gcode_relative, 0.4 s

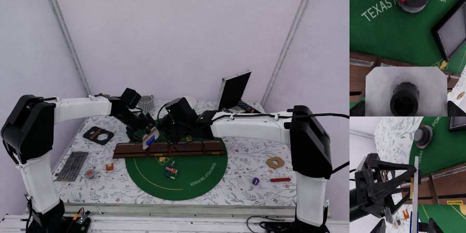R 315 69 172, 52 60 -60, -14 -63 -76, 49. L 367 138 100, 21 -48 -85, 46 -72 52, 89. Camera -167 -1 655, 76 2 -65, 2 -100 0

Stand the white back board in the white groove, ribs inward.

T1 G91 G1 X6.4 Y7.3 Z-8.9 A0.0 B0.0 C0.0 S48.2
T2 G91 G1 X0.4 Y0.2 Z0.2 A0.1 B-0.2 C0.1 S77.1
